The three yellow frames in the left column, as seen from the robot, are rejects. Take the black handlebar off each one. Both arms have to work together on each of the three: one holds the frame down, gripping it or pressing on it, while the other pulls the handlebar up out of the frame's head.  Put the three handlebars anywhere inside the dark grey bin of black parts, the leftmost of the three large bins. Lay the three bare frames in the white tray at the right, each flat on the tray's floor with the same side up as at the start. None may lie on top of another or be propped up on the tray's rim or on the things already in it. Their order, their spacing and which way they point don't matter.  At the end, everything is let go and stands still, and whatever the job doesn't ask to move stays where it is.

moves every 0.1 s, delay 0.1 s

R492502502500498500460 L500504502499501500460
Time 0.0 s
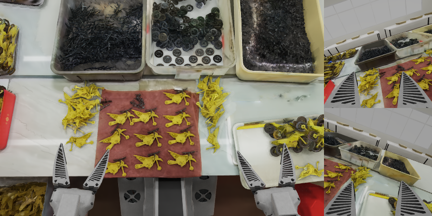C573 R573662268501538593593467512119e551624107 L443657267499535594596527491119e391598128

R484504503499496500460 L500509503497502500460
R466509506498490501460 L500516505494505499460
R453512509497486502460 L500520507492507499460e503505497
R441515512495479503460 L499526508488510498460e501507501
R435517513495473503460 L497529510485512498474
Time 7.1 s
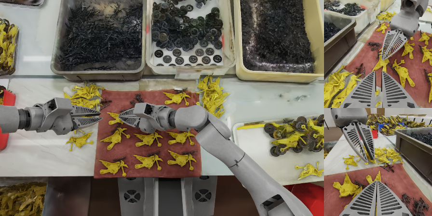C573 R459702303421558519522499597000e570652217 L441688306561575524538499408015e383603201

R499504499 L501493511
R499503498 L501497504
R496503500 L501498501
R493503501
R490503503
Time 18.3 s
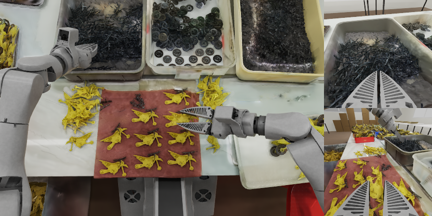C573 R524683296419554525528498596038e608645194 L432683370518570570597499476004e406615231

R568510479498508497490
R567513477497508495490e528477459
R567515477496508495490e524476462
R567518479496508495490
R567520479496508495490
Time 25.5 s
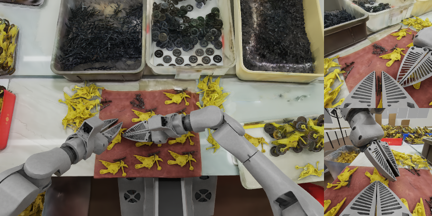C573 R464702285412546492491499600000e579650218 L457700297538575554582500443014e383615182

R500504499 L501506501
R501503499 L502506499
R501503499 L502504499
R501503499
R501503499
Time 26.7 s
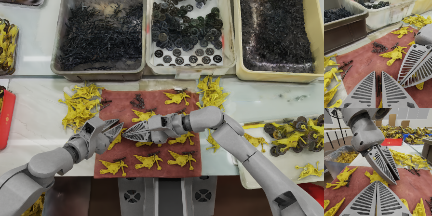C573 R464702285411546492491499600000e578650218 L457702297539575554582500442004e384616183

R501503499
R501503499
R501503499 L499498500
R501503499 L499496500
R501503498 L500493500
R501502498 L500492499
R501502498 L499488499
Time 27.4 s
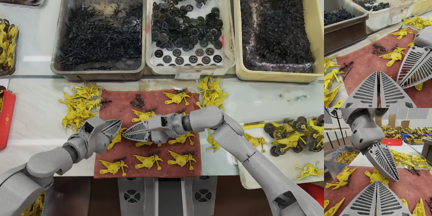C573 R464702285411546493491498600000e578650218 L457699297539574555582500443004e383615183

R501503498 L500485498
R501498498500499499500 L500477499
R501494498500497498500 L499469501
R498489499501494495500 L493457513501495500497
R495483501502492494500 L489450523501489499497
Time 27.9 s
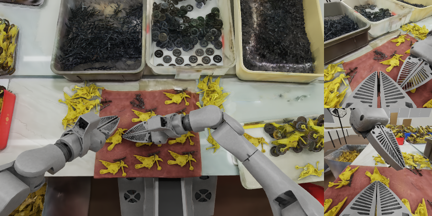C573 R464702284415551488485499599000e576647223 L455683301535574557585500447002e383613185

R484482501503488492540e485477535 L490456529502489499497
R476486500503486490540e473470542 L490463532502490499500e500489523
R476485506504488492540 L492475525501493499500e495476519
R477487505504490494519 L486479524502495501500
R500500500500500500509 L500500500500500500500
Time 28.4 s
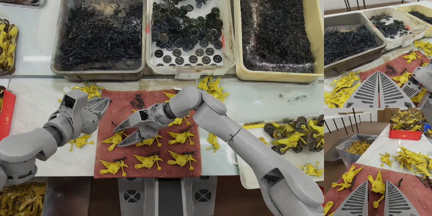C573 R457700282426563475467499594052e568639233 L451670312529572563591500459000e383612192

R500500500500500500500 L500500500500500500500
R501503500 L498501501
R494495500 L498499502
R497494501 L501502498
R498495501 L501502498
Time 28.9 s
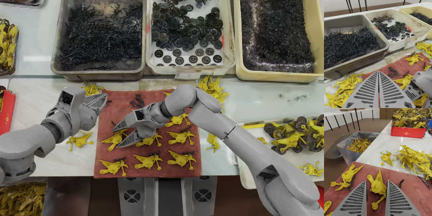C573 R457701282427564475467500595053e566638234 L450669313528572563591500459000e383612193

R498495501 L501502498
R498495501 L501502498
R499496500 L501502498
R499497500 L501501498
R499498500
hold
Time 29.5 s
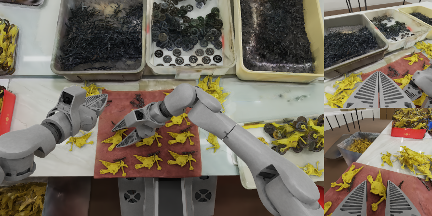C573 R457701282427564475467500594053e565638235 L450670312528573563591500459000e383611192

hold
R493500499500499500500 L499501498500501500525
R486501498501497500500 L498502496500501500525
R489506497501497499500 L495503495501502501517e493480491
R496511498501498499500 L495504494501503500500e492476489
R500511499e499495504 L491506492500504501500
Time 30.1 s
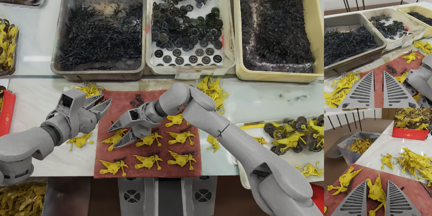C573 R453702282428564473464499593053e562637236 L450671310531572562590499456023e382607189

R501509499e501494505 L491509489500505501500
R501502505 L490512484500508501500
R501501503 L489516478500512500500
R500501501501499500460 L486522471499517500500e497494475
R500501501500499500460 L485528465498520500500e498497477
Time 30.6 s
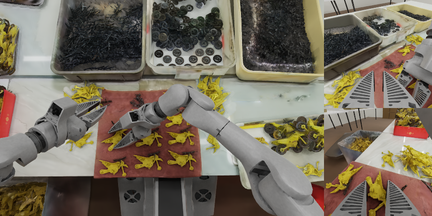C573 R453704282428564473463499593039e562635237 L445674302542572556579501439023e380600181

R500501500500500500463e504495505 L487524468498517500500
R500502499500500500463e506495505 L489520473499514500500
R503498504501500499463 L491515480500510500500
R502495504 L491511484500507500500e501509491
R502489501 L493508488500505500500e501512492
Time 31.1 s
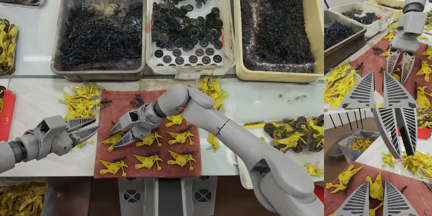C573 R453703281429564472463499593038e565634238 L440683289554573543563499422023e379599174

R502485501 L495504493501504500500
R512479500500503501490 L496501497501503501500
R522475499499506501490 L496502496
R543477496498514502490e573501482 L497501498e501508496
R558480491498520504490e589504462 L499501499e501509497
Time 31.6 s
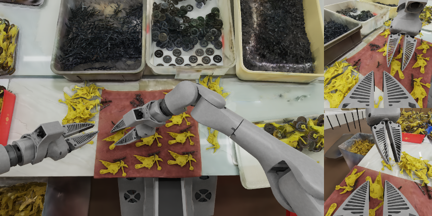C573 R463689282423561483475497597038e586632230 L438685287555573541560499420023e380602172

R573488488498526504490
R576497484497529504490
R577505479496533504490
R577509477496535504490
R575513473496537502490e558447410
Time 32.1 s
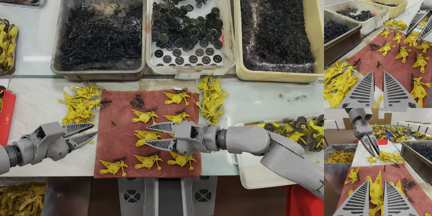C573 R495681280419553525526496596038e619628204 L438684287555572541560500420023e380604171

R573513475496539501490e541437421
R571519469494541500490e522447422 Le501507498
R577522466493546500490e505476405 Le501508498
R588523463492555500490e490499388
R605524460490564500490e479511379
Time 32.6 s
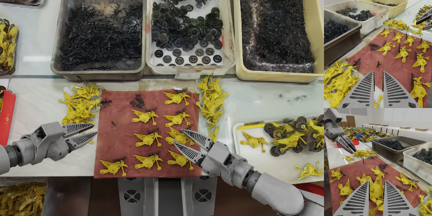C573 R515679279435549558565495576038e630617172 L438685287555573541560500420023e380605171

R627528457487572499490e469517378
R641532454485574497490e457525387
R637534452484567497490e447529403
R619530457486557499490e438534425
R582529465490539502490e444526447
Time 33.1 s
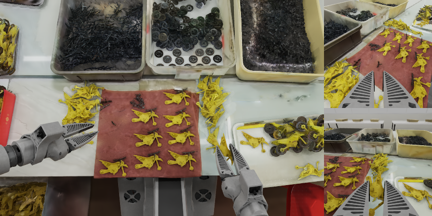C573 R564688267506560580600497494039e618626140 L438685287555573541560500420023e380606171

R554525477494525504490
R536523483495513503490
R524519487497505502490e475497475
R512517488498501502490e473498475
R508517486497501502490
